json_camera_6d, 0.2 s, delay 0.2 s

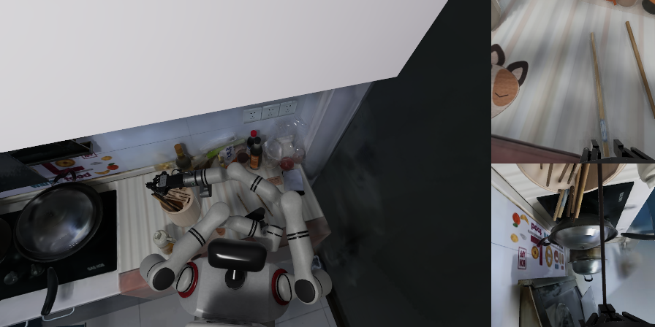R -351 81 933, -98 15 12, 7 85 -52, 4. L 62 317 1231, -12 18 98, 87 -45 19, 25. Camera 1251, 2 -51 -86
{"right": {"position": [-0.351, 0.081, 0.933], "rotation": [0.185, 0.503, 0.844, 0.068, 0.850, -0.522], "gripper": 0.004}, "left": {"position": [0.062, 0.317, 1.231], "rotation": [-0.469, -0.877, 0.104, 0.875, -0.445, 0.190], "gripper": 0.025}}

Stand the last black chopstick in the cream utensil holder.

{"right": {"position": [-0.332, 0.128, 1.015], "rotation": [0.187, 0.513, 0.838, 0.061, 0.845, -0.531], "gripper": 0.000}, "left": {"position": [0.062, 0.319, 1.247], "rotation": [-0.471, -0.876, 0.102, 0.874, -0.448, 0.188], "gripper": 0.026}}
